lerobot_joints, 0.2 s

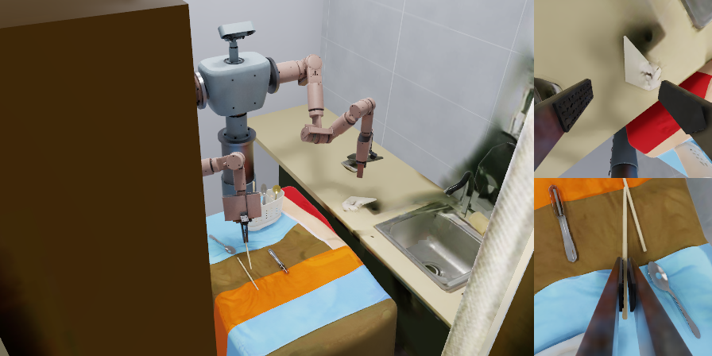R joints -38 79 28 -88 25 98 74, 509 -210 63, 42 -13 -90, -29 -96 0, 4. L joints -129 -106 84 -104 26 139 -29, 432 419 155, 3 0 -100, 68 -73 2, 82. Camera 1804 -805 1334, -73 39 -56, 47 88 0
{"right_j1.pos": -37.8, "right_j2.pos": 79.3, "right_j3.pos": 27.9, "right_j4.pos": -88.2, "right_j5.pos": 25.0, "right_j6.pos": 98.4, "right_j7.pos": 74.2, "right_grip.pos": 5, "left_j1.pos": -129.3, "left_j2.pos": -106.3, "left_j3.pos": 84.4, "left_j4.pos": -103.6, "left_j5.pos": 25.6, "left_j6.pos": 138.7, "left_j7.pos": -28.8, "left_grip.pos": 100}

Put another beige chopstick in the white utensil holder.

{"right_j1.pos": -31.0, "right_j2.pos": 80.3, "right_j3.pos": 37.3, "right_j4.pos": -85.1, "right_j5.pos": 39.6, "right_j6.pos": 108.5, "right_j7.pos": 69.3, "right_grip.pos": 0, "left_j1.pos": -129.3, "left_j2.pos": -106.3, "left_j3.pos": 84.4, "left_j4.pos": -103.6, "left_j5.pos": 25.6, "left_j6.pos": 138.7, "left_j7.pos": -28.8, "left_grip.pos": 100}
